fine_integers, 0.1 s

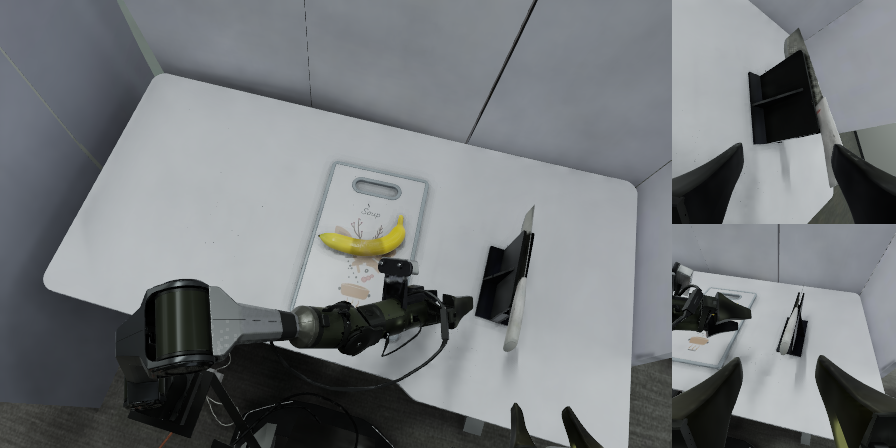R 114 -275 262, 85 20 -48, 24 -97 3, 60. L 269 -141 143, 54 -70 -47, -16 -64 75, 76. Camera 23 -11 945, 37 11 -92, 29 -96 0
11378,-27458,26244,-26019,-3353,-15421,6018,26881,-14119,14329,21437,1223,7241,7629

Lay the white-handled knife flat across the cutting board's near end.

11353,-27460,26233,-26020,-3353,-15420,6032,24868,-17782,14130,18604,4769,6692,7996
